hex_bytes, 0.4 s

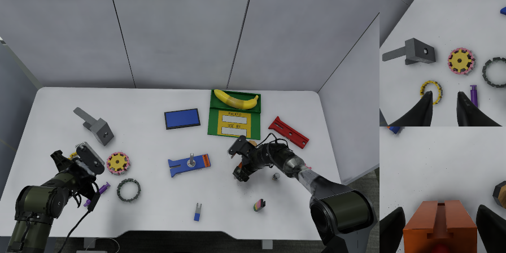R 202 905 315, -21 96 16, 62 0 79, 70. L -253 689 234, 4 81 58, 65 42 -64, 24. Camera 952, 2 89 46, 100 -2 0

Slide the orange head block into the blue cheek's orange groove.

7FF8047FE80C7FE801DBF800800800800800800C0E
